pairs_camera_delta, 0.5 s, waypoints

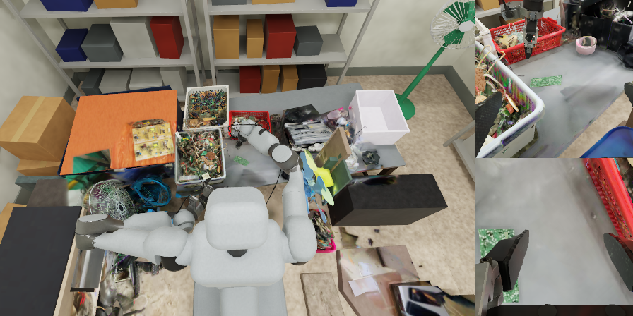R 19 -95 1587, -10 20 97, 50 -84 22, 68. L -90 127 1289, 50 -51 70, 85 45 -27, 99. Camera 1408, -1 -51 -86

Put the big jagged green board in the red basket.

R: position x=+11 y=+71 z=-39 rotation rx=-16.6 ry=-7.1 rz=-13.2 grip=-4 | L: position x=+0 y=+0 z=+0 grip=+1
